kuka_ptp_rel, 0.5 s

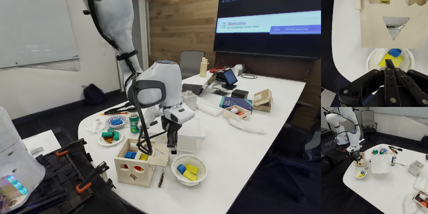R joints -14 28 -10 -138 6 169 27, 449 -224 161, 4 -8 -100, 84 55 -1, 0. Camera 81 -513 586, 64 63 -44, 69 -72 -2

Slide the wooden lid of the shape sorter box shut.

PTP_REL {A1 0.03, A2 0.04, A3 -0.02, A4 0.13, A5 0.11, A6 -0.09, A7 -0.05}
GRIP(0.0)
